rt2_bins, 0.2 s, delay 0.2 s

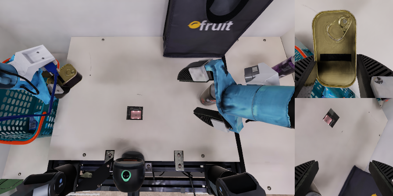R 244 -137 398, 36 45 -82, 67 49 56, 96. L 317 282 308, 31 -13 -94, -73 -66 -15, 55. Camera 141 -25 731, 28 1 -96, 1 -100 -1

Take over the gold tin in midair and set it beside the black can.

0 127 136 123 136 144 119 0 126 105 129 129 127 109 217
